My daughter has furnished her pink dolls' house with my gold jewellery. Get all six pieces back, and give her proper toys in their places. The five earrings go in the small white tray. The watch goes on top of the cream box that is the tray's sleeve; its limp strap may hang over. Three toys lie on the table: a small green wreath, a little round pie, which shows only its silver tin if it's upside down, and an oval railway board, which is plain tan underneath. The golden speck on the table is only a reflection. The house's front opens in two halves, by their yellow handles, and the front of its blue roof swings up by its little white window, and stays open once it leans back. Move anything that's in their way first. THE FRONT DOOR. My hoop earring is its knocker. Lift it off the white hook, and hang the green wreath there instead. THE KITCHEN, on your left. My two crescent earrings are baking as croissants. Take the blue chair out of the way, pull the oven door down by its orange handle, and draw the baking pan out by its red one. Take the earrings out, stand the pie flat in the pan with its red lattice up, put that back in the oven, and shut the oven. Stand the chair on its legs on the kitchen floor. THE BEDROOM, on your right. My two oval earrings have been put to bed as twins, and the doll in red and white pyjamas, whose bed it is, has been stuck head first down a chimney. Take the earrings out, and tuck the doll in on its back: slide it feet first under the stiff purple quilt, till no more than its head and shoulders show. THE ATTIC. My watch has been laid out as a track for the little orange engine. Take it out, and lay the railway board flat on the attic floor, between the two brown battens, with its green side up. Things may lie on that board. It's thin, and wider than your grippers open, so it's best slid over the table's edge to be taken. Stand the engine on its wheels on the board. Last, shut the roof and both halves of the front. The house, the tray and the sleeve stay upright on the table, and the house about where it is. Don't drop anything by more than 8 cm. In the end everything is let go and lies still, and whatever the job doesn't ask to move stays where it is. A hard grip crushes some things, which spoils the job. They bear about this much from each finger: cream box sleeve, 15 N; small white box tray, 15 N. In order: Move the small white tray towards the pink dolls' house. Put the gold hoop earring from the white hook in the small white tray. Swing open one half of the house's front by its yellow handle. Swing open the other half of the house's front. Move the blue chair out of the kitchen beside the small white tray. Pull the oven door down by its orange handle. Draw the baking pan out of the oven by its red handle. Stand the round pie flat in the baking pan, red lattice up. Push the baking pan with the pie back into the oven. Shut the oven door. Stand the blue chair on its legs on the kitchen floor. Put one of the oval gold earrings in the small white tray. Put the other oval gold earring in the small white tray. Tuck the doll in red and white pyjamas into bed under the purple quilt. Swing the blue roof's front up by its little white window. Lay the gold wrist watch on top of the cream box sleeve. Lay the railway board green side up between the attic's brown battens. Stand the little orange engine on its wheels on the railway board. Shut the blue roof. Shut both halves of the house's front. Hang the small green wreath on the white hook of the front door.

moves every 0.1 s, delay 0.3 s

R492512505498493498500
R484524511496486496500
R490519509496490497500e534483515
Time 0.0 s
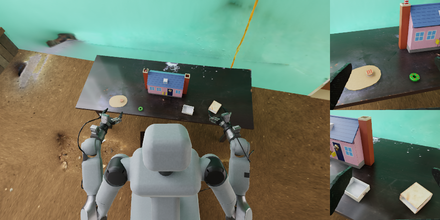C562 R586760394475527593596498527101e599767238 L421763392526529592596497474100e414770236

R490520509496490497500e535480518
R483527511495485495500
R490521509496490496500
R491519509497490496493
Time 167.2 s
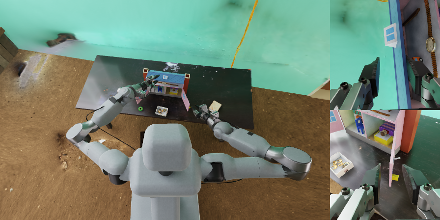C562 R552771403462550577590500544031e642694287 L492754454562536570493591459032e386737335

L498482523483499501500
L498485524483498501500
L498489526483498502500e536478536
L498493524483499502500e539477535
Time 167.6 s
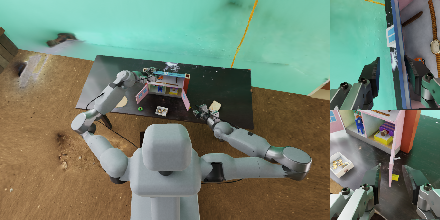C562 R552771403462550577590500544031e642694287 L494748462560557556489575435032e397728350

L498493523485498501500
L497494518489498501500
L498498514491499501500
L498500511492499501500
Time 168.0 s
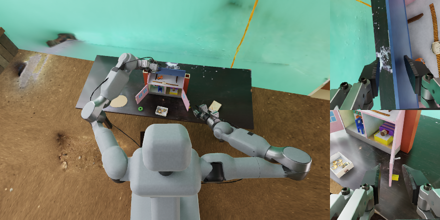C562 R552771403462550577590500544031e642694287 L495746469557570543487559421032e408720361

L498500510492499500500
L498500509493499500500
L498500509494499501500
L499500506495499500500e517482506
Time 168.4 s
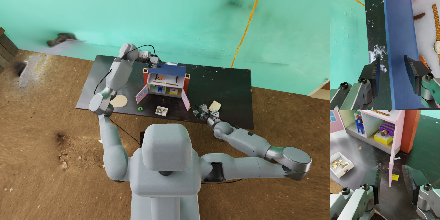C562 R552771403462550577590500544031e642694287 L495746473556575534486549414032e420713367

L499499505496499500500e515483505
L494502506496499502500
L498500503
L499499502
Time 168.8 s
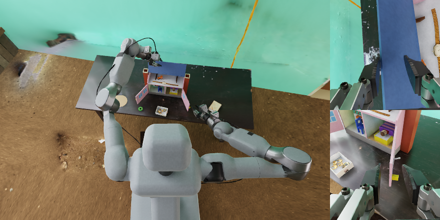C562 R552771403462550577590500544031e642694287 L495746476555579529486542411032e429707370

L498500500
hold
hold
hold
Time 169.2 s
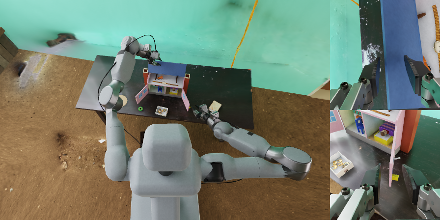C562 R552771403462550577590500544031e642698287 L495746477554579528486541410032e434703371

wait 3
R490501511500496499500 L500488504499500500500
R480503522499493498500 L500475507497500500500
R477499530499493500500 L502465510
R486494523500497501500 L499475509499498499500e546471501
R487494524501497500500 L487490497497493499514
R480499526500493499500 L479497490491493500514
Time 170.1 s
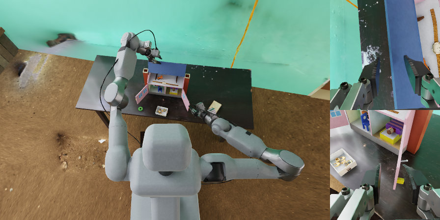C562 R545773408456554572585499552031e642716289 L497739478555580524484539409032e443697372

R486498519500496501500 L489496493495496500510
R498496509e499498510 L497496499e505493499
R501499502e503490504 L502499500e511493499
Le512493499
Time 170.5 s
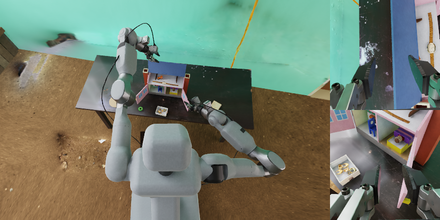C562 R539772417452554569582499557031e638737295 L491736476553582523491532406045e451691372

Le512493499
Le511493499
Le510493499
Le510493499
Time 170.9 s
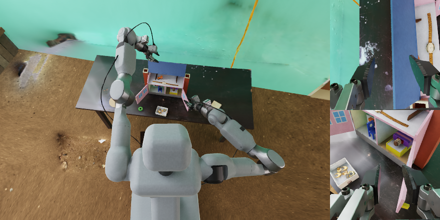C562 R539772417452554570582499557031e638736296 L491736476553582523491532406046e450691371

Le510494499
Le510494499
Le509494499
Le509494499
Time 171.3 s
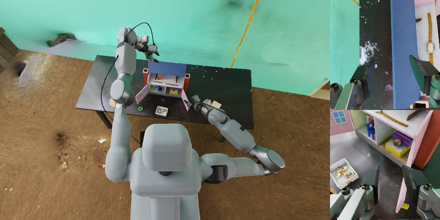C562 R540772417452554570582499557031e638737297 L491735476553582523491532406046e448692371

R490502510499497499500 L489501497501495497500
R479503521498493498500 L478501495502490494500
R477500526498493499500 L470506490502489493500e404534479
R480500528499494499500e486505538 L474508486503490493507e426529475
R478501528499494498500e488492541 L479507488503491494507
